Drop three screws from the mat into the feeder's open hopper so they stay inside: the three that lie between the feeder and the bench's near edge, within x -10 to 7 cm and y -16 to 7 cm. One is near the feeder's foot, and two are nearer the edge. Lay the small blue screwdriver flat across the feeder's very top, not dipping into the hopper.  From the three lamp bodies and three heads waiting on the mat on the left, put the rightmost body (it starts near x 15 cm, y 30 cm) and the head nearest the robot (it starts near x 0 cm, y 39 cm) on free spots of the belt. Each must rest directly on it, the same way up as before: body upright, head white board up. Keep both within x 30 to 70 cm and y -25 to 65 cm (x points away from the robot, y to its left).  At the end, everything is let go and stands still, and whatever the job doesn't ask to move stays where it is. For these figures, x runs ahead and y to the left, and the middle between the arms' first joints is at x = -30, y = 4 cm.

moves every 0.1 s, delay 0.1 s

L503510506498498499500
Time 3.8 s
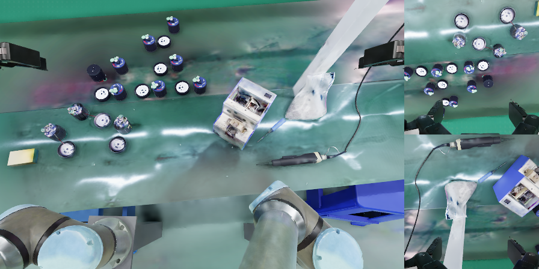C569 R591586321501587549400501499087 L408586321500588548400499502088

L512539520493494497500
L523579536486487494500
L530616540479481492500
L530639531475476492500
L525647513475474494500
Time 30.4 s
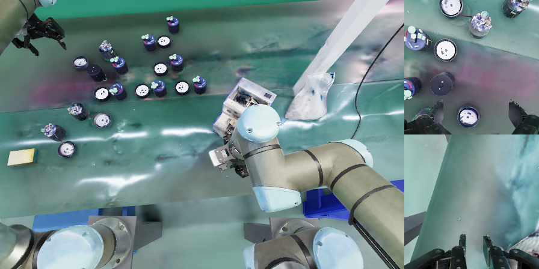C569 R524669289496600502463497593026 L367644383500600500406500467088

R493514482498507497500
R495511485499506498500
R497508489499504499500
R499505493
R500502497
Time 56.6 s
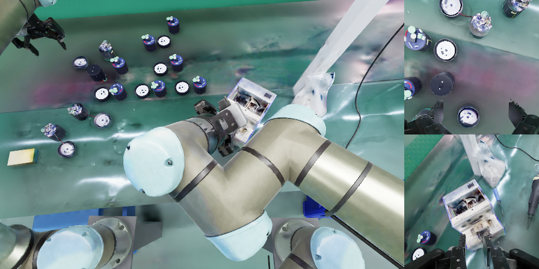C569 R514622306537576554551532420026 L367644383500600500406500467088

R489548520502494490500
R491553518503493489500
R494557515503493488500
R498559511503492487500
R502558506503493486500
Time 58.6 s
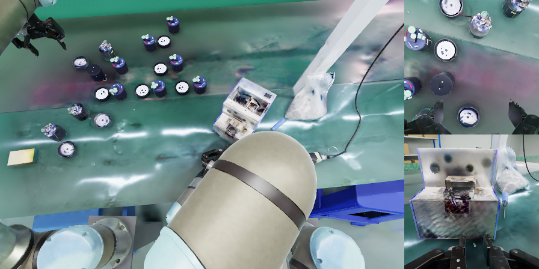C569 R525683305552539576583500444026 L367644383500600500406500467088

hold
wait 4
R501501501
R503504506
R507508511
R509511514
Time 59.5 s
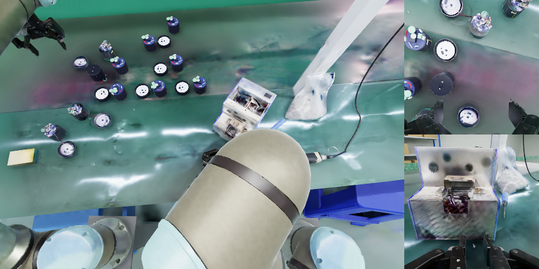C569 R526684306552539576583499444026 L367644383500600500406500467088

R509510513
R507507509
R503504504
R500501501
R499500501
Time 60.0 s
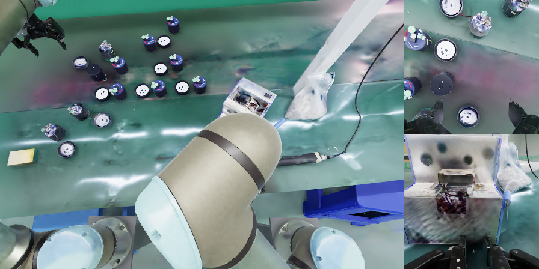C569 R530687310552539576583499444026 L367644383500600500406500467088

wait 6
R500501500
hold
hold
hold
hold
hold
R500501500
hold
hold
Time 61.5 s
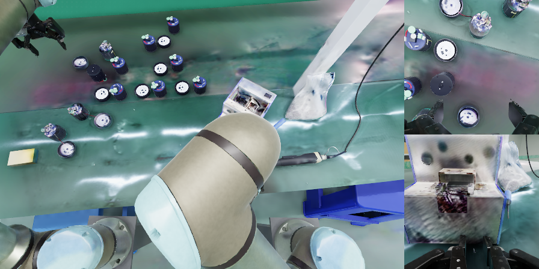C569 R529687311552539576583499444026 L367644383500600500406500467088

hold
R500501500
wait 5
R500501500
hold
hold
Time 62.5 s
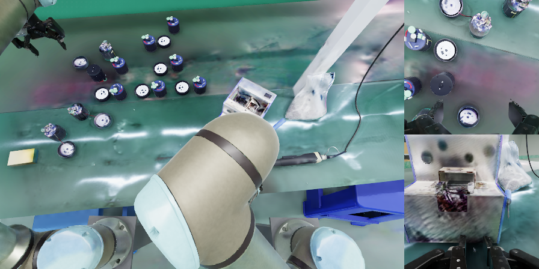C569 R529688311552539576583499444026 L367644383500600500406500467088

hold
R500501500
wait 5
R500501500
hold
hold
R500500500
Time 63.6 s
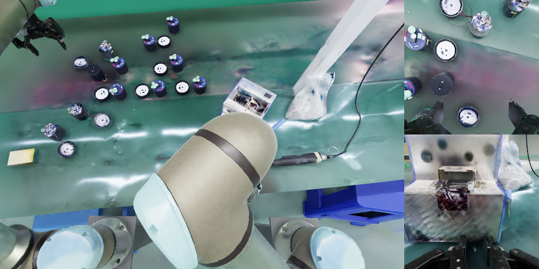C569 R529688311552539576583500444026 L367644383500600500406500467088

hold
R500499500
hold
R500499500500500500474
R500500500500500500474
R500500500500500500476
R500500500500500500491
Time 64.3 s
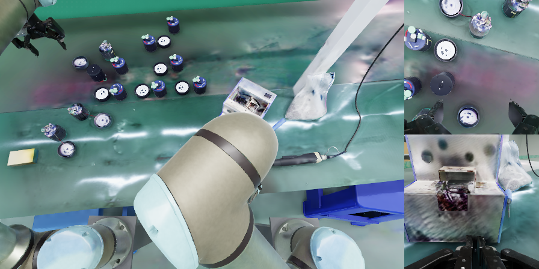C569 R529688311552539576583500444006 L367644383500600500406500467088

hold
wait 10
R498495497499500501497
R496490493498500502497
R492483490492500506497
R491479488486500510497
